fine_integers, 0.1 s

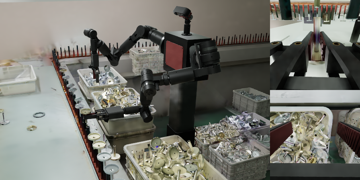R 435 -446 224, -2 -1 -100, -1 -100 1, 86. L 627 104 199, 100 0 1, 0 100 -1, 13. Camera 904 1671 935, -33 -88 -34, -94 35 0
43473,-44619,22378,31288,-178,-336,8560,62668,10435,19864,-82,15631,-114,1285

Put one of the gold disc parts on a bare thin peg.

43489,-44640,22389,31282,-187,-330,8560,62571,10332,19576,-39,15684,-78,843
